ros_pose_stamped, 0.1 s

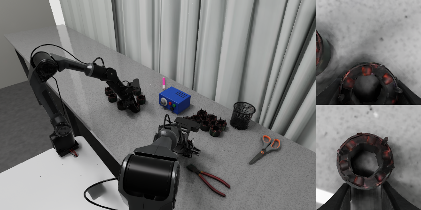R 300 -142 23, 46 14 -88, 33 -94 2, 28. L 333 214 22, 39 -29 -87, -58 -82 2, 46. Camera -119 -447 626, 54 59 -60, 74 -68 1
right_pose: {position: {x: 0.2998, y: -0.1419, z: 0.0233}, orientation: {x: -0.955, y: -0.165, z: -0.246, w: 0.032}}
right_gripper: {position: 0.0282}
left_pose: {position: {x: 0.3331, y: 0.2141, z: 0.0219}, orientation: {x: 0.923, y: -0.292, z: 0.236, w: 0.083}}
left_gripper: {position: 0.0458}

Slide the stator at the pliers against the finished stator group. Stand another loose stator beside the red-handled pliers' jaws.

right_pose: {position: {x: 0.3273, y: -0.1282, z: 0.0321}, orientation: {x: -0.952, y: -0.163, z: -0.255, w: 0.040}}
right_gripper: {position: 0.0278}
left_pose: {position: {x: 0.3360, y: 0.2133, z: 0.0293}, orientation: {x: 0.920, y: -0.298, z: 0.243, w: 0.078}}
left_gripper: {position: 0.0298}
